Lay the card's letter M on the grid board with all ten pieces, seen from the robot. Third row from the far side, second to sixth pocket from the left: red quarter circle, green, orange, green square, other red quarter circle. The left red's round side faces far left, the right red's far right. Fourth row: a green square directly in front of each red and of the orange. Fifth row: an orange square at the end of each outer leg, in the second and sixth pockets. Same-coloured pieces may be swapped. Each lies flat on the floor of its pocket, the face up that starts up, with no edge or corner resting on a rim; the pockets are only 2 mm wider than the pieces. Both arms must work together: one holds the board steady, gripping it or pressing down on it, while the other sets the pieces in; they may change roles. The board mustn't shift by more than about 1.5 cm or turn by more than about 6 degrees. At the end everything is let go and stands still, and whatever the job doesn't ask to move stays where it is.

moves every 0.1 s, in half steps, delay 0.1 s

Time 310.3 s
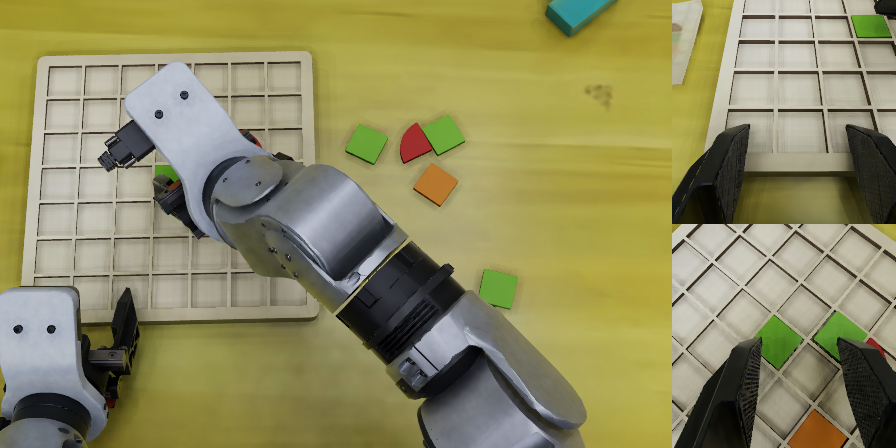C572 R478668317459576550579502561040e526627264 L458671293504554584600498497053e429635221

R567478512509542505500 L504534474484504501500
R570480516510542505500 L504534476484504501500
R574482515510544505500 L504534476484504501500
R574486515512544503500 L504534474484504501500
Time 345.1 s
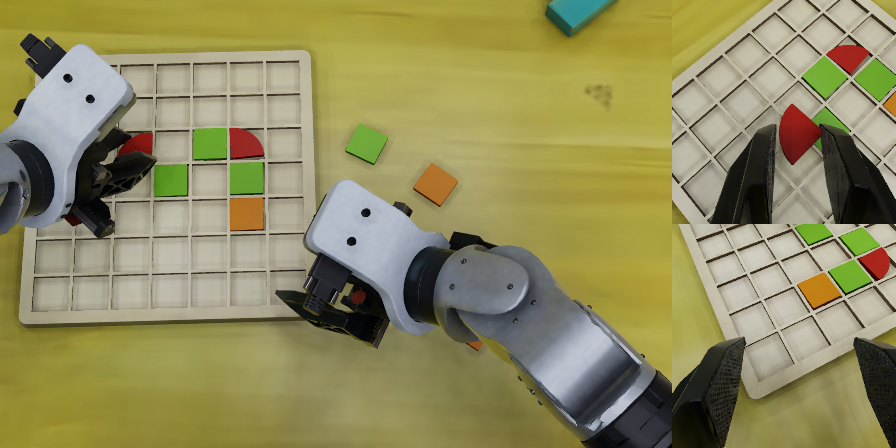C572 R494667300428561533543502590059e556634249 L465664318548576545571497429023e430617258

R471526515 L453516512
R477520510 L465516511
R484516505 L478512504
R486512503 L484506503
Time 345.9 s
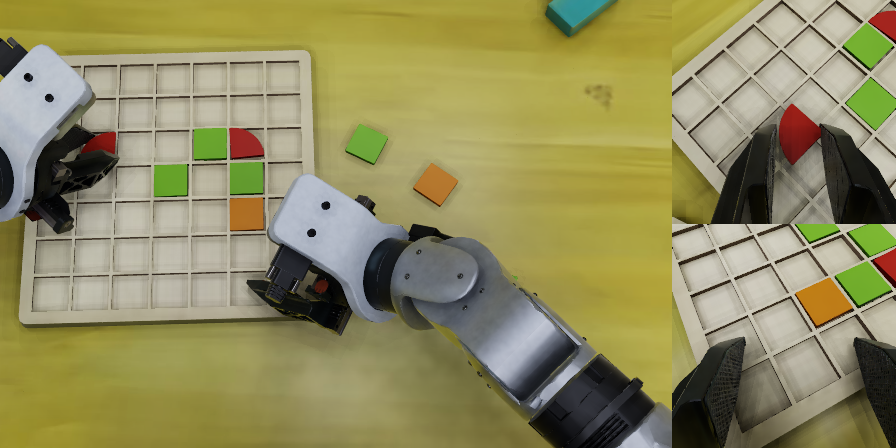C572 R491673302428560535544501590059e551635251 L460667320548576545570498429023e430618257

R503528484 L490498503
R505532484495498494500 L490498503
R506536481495498492500 L490498503
R508540479493498491500 L490498503
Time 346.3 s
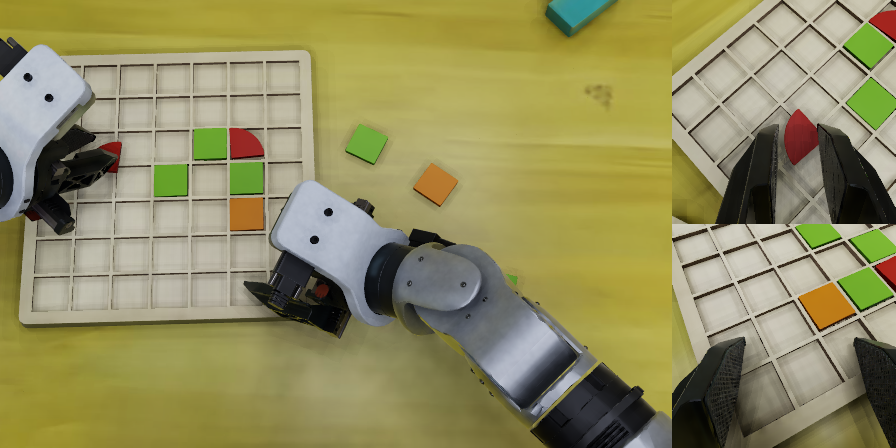C572 R490672302426557536543500590059e551636250 L460667320547576545571498429018e430618257

R508538479493498491500 L492498503
R508538479491500489500 L494498503
R510538479491500489500 L496498502
R510538479489500487500 L498496500
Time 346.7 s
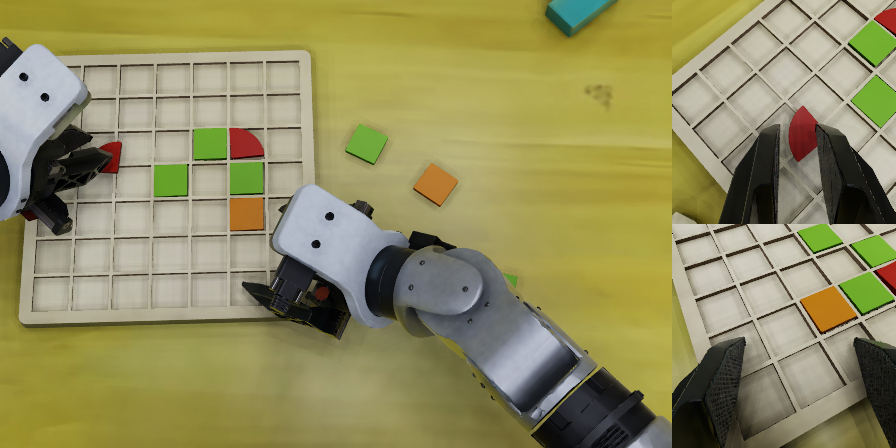C572 R490672302425555536543499590059e552636250 L459667320547576545571498430018e430618257

R510538479489500487500 L498496500
R510538479489500487500
R510538479489500487500
R510538479489500487500
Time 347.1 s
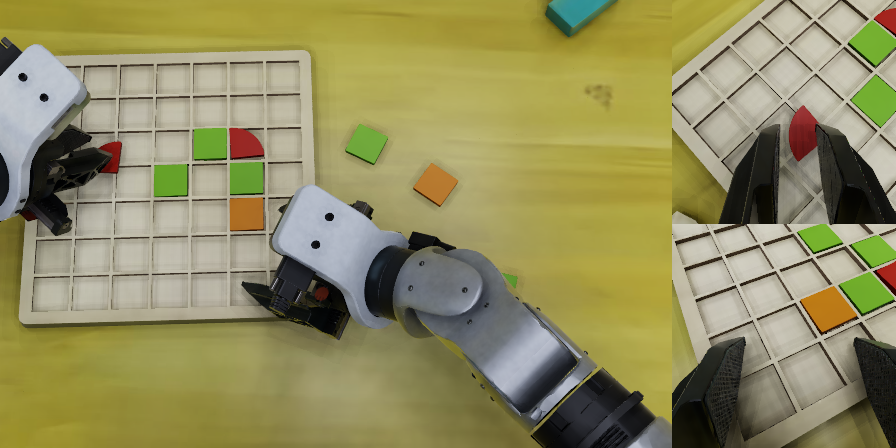C572 R490672302425555536543499590059e551636250 L459667320547576545571498430018e430618257

R510538481489500487500
R510538481489500487500
R510538479489500487500
R510538479489500487500
R510536479489500487500 L500492500
R510538481489500487500 L500484500
R510538481489500487500 L505500493505502491500
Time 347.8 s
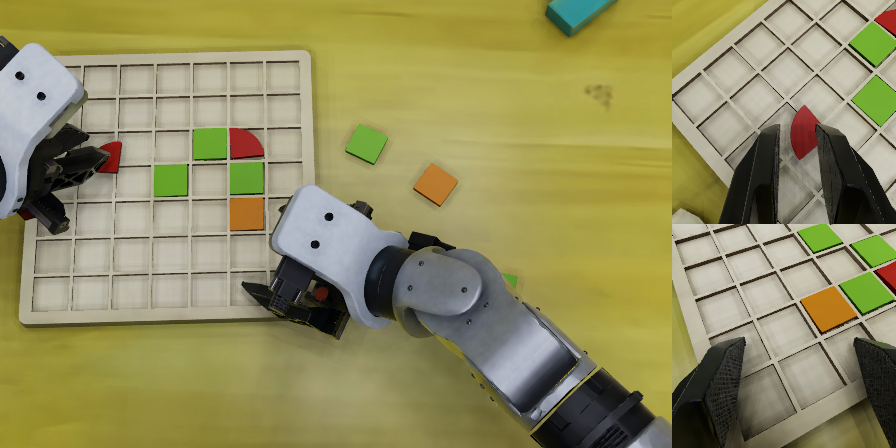C572 R490672302425556536543499590059e551636250 L458666320546576545571498430018e429618256

R510538479489500487500 L513518489515502483500
R510538479489500489500 L514516495515502483490
R510538479489500489500 L512498505511502489490
R510538481489500489500 L509494505504502496487
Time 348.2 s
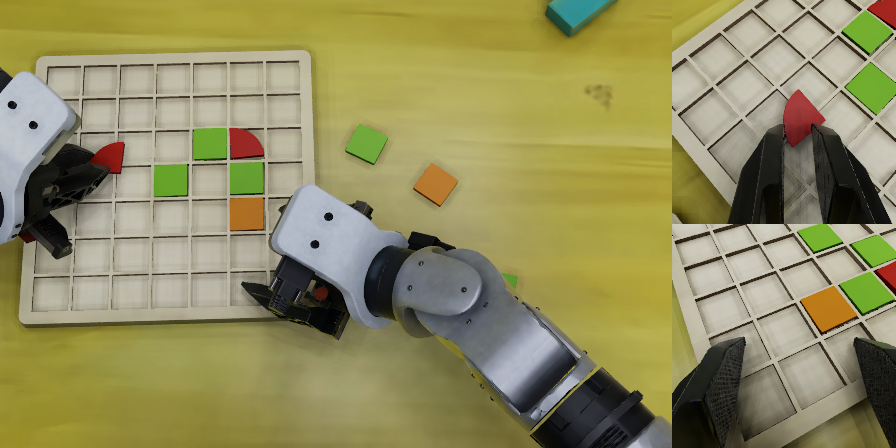C572 R490672302425555536543499590059e551636250 L459669318552570549571497429007e428620254

R510536479489500487500 L502498504502500498493
R510538479489500487500 L502498502
R510538481489500487500
R512538481489500487500
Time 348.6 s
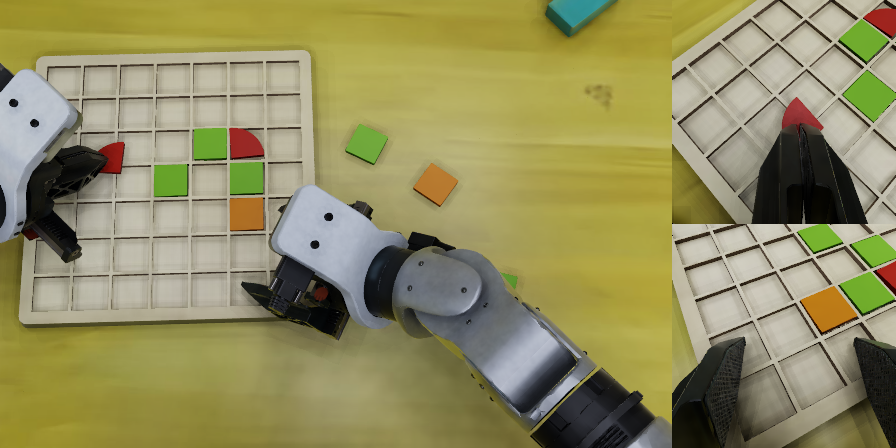C572 R490672302425555536543499590059e551636250 L459668318552570549571497429000e428620254

R510536479489500487500 L502504502
R510538479489500487500 L502510502
R510538481489500487500 L500516502
R512538481489500487500 L498520500
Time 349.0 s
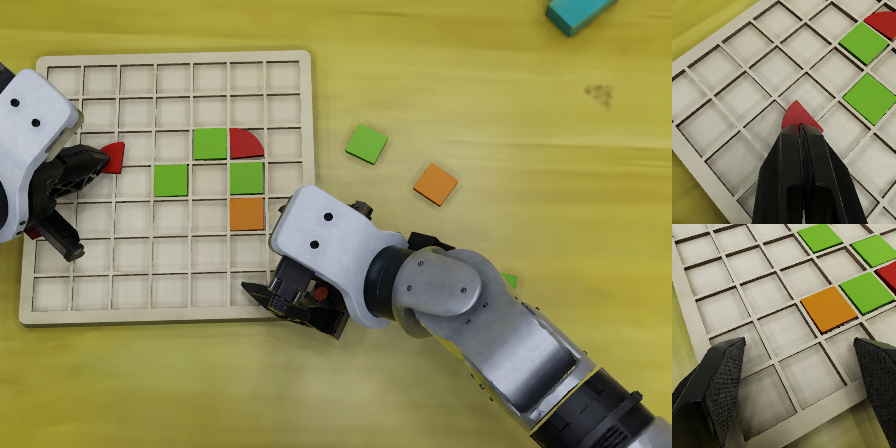C572 R490672302425556536543499590059e551636250 L460669319553568550571496430000e429621254

R510538479489500489500 L498516498
R510536479489500489500 L498514496
R510536479489500489500 L496512496
R510538481489500487500 L492512499
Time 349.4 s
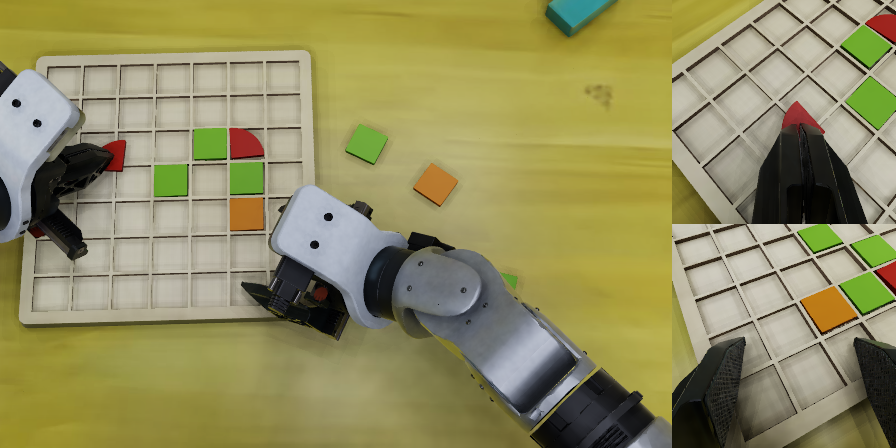C572 R490672302425556536543499590059e551636250 L460669319554567551571496429000e429622254

R510538481489500487500 L490512501
R510536479489500489500 L488514503496500504500
R510536479489500489500 L490510505
R510536479489500489500 L488510505
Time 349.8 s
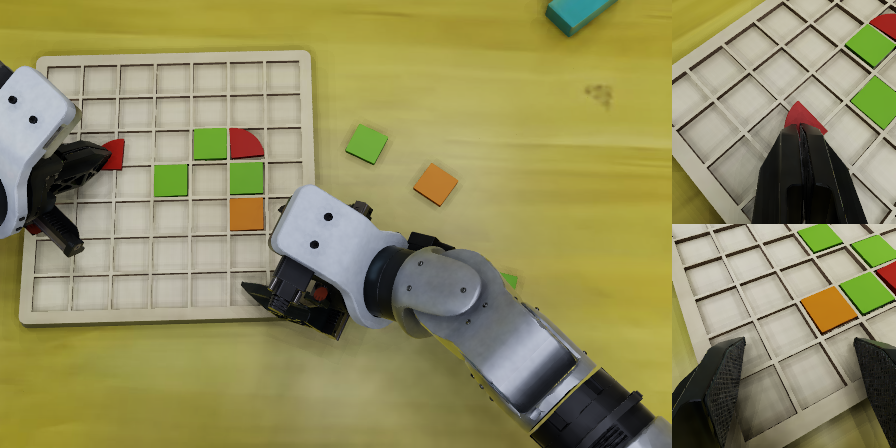C572 R490672302425556536543499590059e551636250 L460669320555567550570495429000e430622255

R510538479489500487500 L486512503499500506500
R510538481489500487500 L486512503497500506500
R510538481489500487500 L486514503497500506500
R510538479489500489500 L488514503
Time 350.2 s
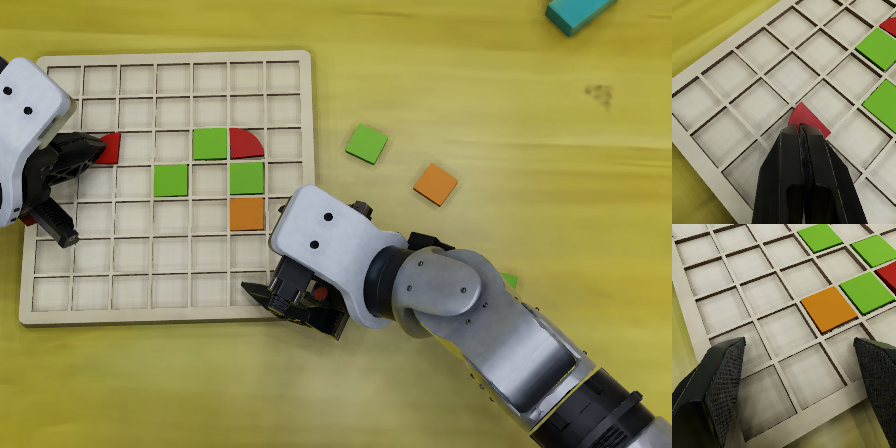C572 R490672302425556536543499590059e551636250 L458670322554568550571496429000e431622256

R510536479489500489500 L492510501
R510536479489500489500 L494510499
R510536479489498487500 L496506496
R510538481489500487500 L496500496
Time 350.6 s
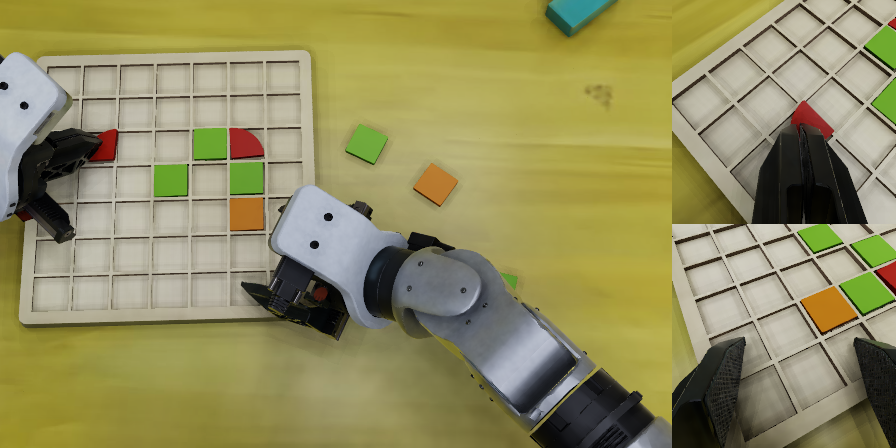C572 R490672302425556536543499590059e551636250 L458670322554568550571496429000e431621256

R510538481489500487500 L491494491498500502534
R512538481491500489500 L487488487498500502534
R510536479489500489500 L491488491500500500525
R510536481489500489500 L500492496500500500506
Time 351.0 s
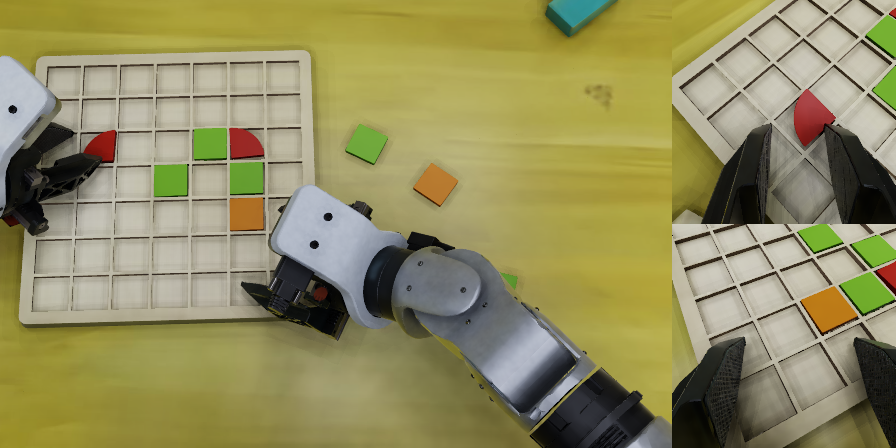C572 R490672302425555536543499590059e551636250 L455668321553569549571497429033e430620255

R512538481489500487500
R510538481489500487500
R510538481489500487500
R512538481489500487500
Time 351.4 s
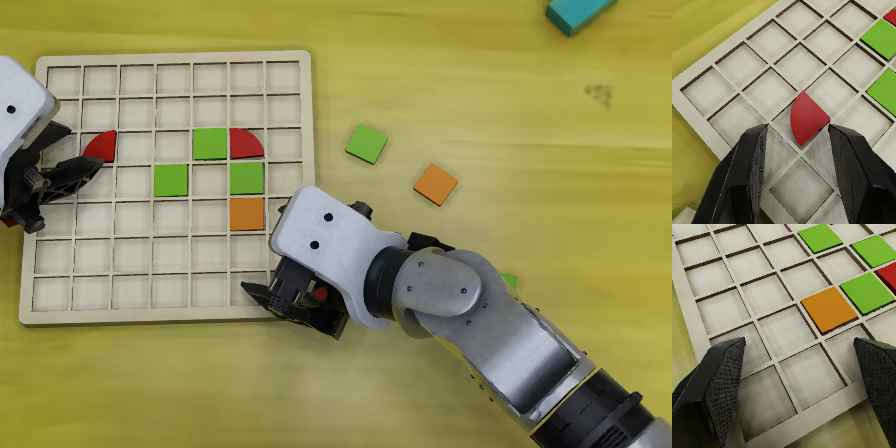C572 R490672302425555536543499590059e551636249 L456668320553569549571497429033e429620255

R510536479489500487500
R510536481489500487500
R510538481489500487500 L500494500
R512538481489500487500 L500484500
R510536479489500489500 L511496507
R510536479489500489500 L526508516
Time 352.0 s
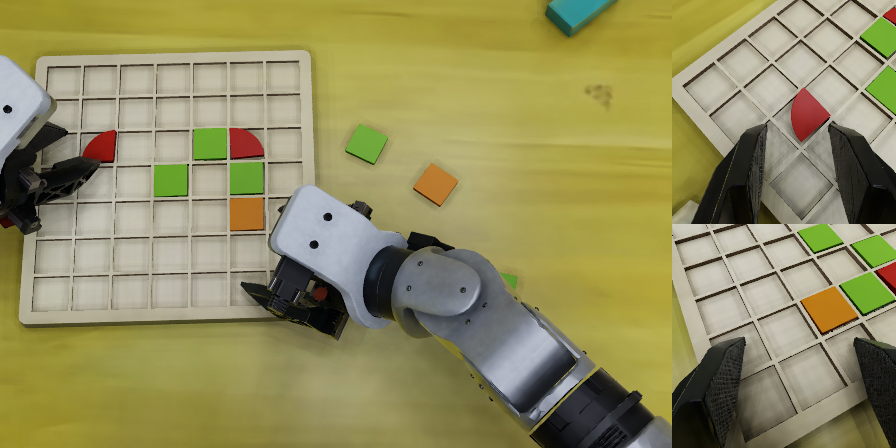C572 R490672302425556536543499590059e551636250 L456667320552570549571497430033e429620255

R510536481489500489500 L521512514500500498467
R510538479489500489500 L505508508500500502467
R510536481489500489500 L496502504502500504480
R510536481489500487500
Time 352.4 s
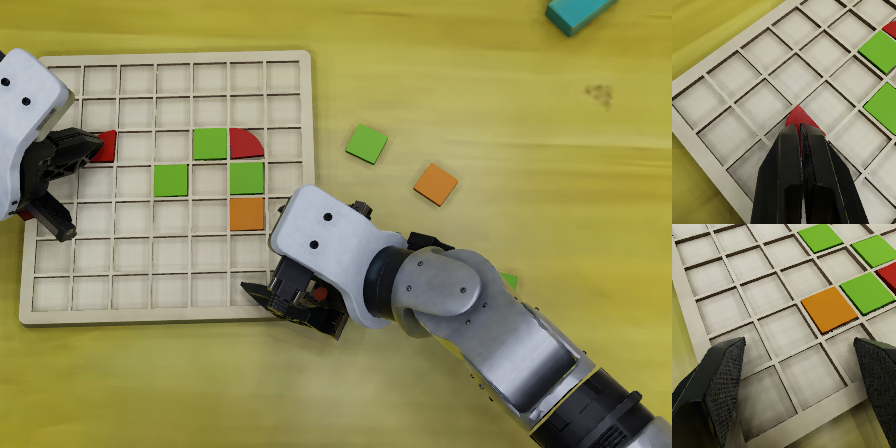C572 R490672302425555536543499590059e551636250 L458668322553569549571495430000e431621256

R510538481489500487500
R512538481489500487500
R512536481489500489500 L504506502
R510536479489500489500 L502512500
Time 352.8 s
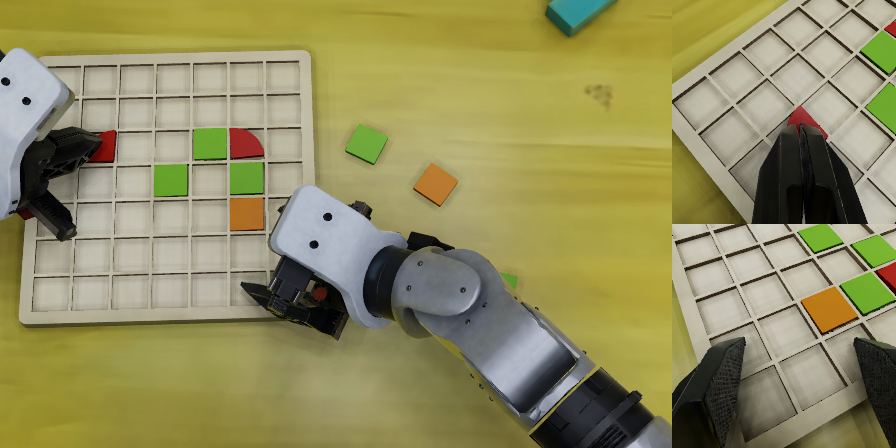C572 R490672302425556536543499590059e551636250 L459669322553569550571496430000e431621257

R510536481491500487500 L500514500
R512536481491500487500 L496516500
R512538481489500487500 L498514498
R512538481489500487500 L498512496
